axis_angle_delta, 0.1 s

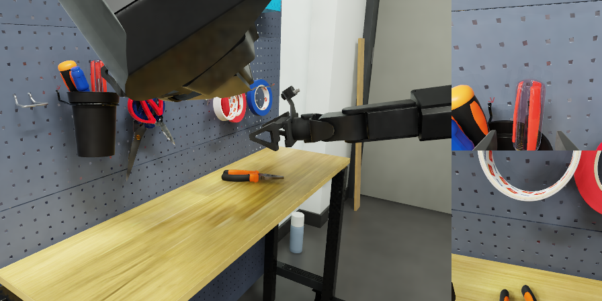R 493 -113 139, 95 28 -17, 29 -96 5, 96. L 500 288 307, 99 12 2, 12 -99 -8, 37. Camera -44 625 348, 64 -72 -28, -75 -67 0

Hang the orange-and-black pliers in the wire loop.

right position: -1.6 -1.6 -1.8; rotation: -0.37 0.81 0.46 5.7; gripper: 9.7
left position: -2.9 -0.2 0.3; rotation: 0.56 -0.39 -0.73 1.0; gripper: 3.8
